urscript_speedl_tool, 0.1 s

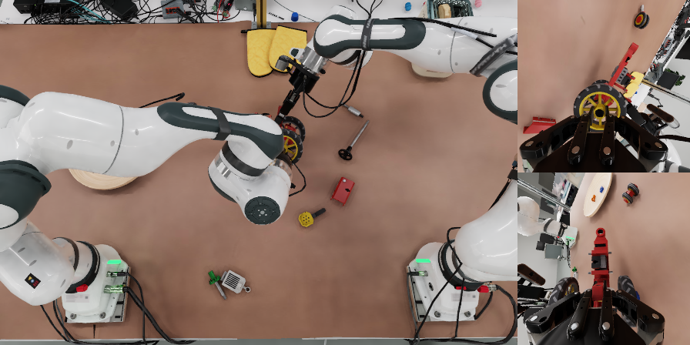R 54 888 518, -50 66 -57, 17 71 68, 17. L 58 849 393, 16 70 70, -35 -62 70, 27. Camera 1045, -1 93 36, 100 1 0

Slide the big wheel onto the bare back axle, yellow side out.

speedl(in_tool([0.003, -0.010, 0.002, 0.03, 0.02, -0.02]), a=5) # right
rq_move(255) # right
speedl(in_tool([0.003, -0.001, 0.010, 0.00, 0.00, 0.00]), a=5) # left
rq_move(255) # left
